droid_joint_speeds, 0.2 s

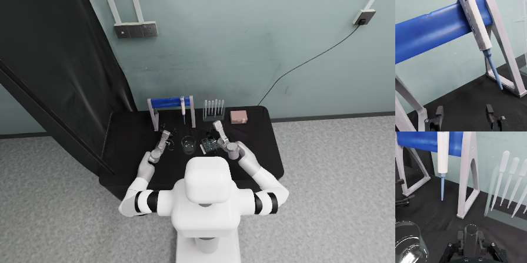R joints 23 34 -40 -108 45 32 -16, 518 -33 167, 78 50 -37, 54 -84 0, 22. L joints -11 34 25 -82 -15 -7 3, 578 240 108, 96 -25 -9, -27 -92 -30, 70. Camera -200 8 1322, 52 2 -85, 1 -100 -2

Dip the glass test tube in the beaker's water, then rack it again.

[-0.09, 0.11, 0.06, -0.18, 0.06, 0.04, -0.05, 0.09, 0.00, 0.00, 0.00, 0.00, 0.00, 0.00, 0.00, 0.00]
